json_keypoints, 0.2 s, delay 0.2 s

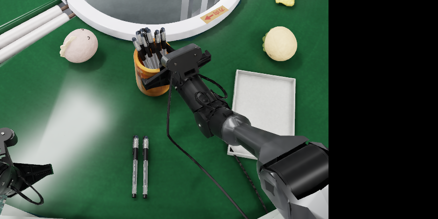R 520 -18 138, 87 47 -18, -47 88 -1, 22. L 227 286 76, 23 12 -97, -30 95 5, 9. Camera 7 -9 850, 45 -1 -89, 0 -100 2
{"right": {"points": [416.0, -73.7, 158.6, 529.9, -36.0, 137.7, 510.2, 0.5, 137.4]}, "left": {"points": [199.3, 271.8, 191.8, 222.5, 300.0, 76.5, 231.0, 272.4, 75.1]}}

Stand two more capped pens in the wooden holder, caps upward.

{"right": {"points": [415.1, -72.1, 150.6, 527.6, -32.6, 128.0, 510.0, 0.1, 127.8]}, "left": {"points": [199.2, 271.8, 191.7, 222.3, 300.1, 76.5, 230.9, 272.5, 75.1]}}
